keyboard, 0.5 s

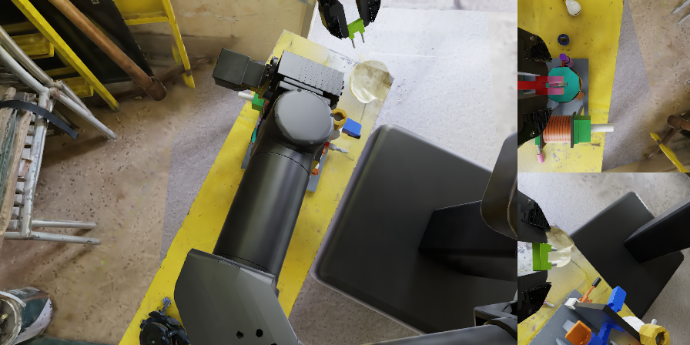R 187 645 419, 40 84 -37, -88 23 -43, 32. L 23 704 235, -16 98 6, 31 -1 95, 22. Camera 913, 0 98 20, 100 0 0

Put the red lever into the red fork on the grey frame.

R> x32 L> d2 s1 z15
